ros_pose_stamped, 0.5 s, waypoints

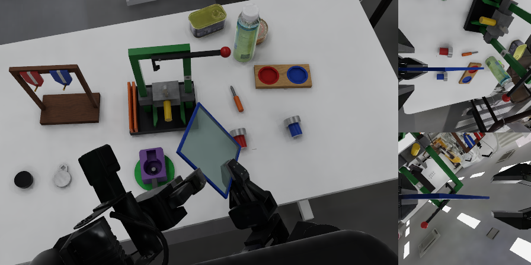R 365 -68 154, 84 35 42, -5 -72 70, 5. L 326 20 241, 55 -60 -58, -5 -72 69, 42. Camera 136 32 900, 39 -6 -92, -16 -99 0
right_pose: {position: {x: 0.3646, y: -0.0677, z: 0.1543}, orientation: {x: 0.435, y: 0.320, z: 0.818, w: 0.198}}
right_gripper: {position: 0.0051}
left_pose: {position: {x: 0.3256, y: 0.0200, z: 0.2412}, orientation: {x: 0.886, y: 0.086, z: 0.273, w: 0.365}}
left_gripper: {position: 0.0417}

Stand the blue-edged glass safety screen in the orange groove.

right_pose: {position: {x: 0.3654, y: -0.0670, z: 0.1558}, orientation: {x: 0.434, y: 0.319, z: 0.819, w: 0.197}}
right_gripper: {position: 0.0000}
left_pose: {position: {x: 0.3467, y: -0.0091, z: 0.2142}, orientation: {x: 0.886, y: 0.086, z: 0.273, w: 0.366}}
left_gripper: {position: 0.0411}
